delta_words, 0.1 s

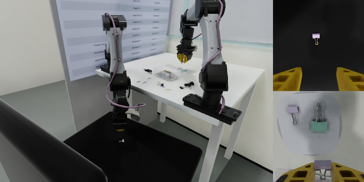R 288 253 965, 0 99 10, 71 7 -70, 18. L -81 497 642, -2 100 -2, 11 -2 -99, 44. Camera 330, 0 43 90, 100 0 0

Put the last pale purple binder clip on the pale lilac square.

R right 4 down 11 away 13 cw 2 close 18 L right 4 down 15 away 7 tipaway 1 ccw 2 tipright 1 open 1
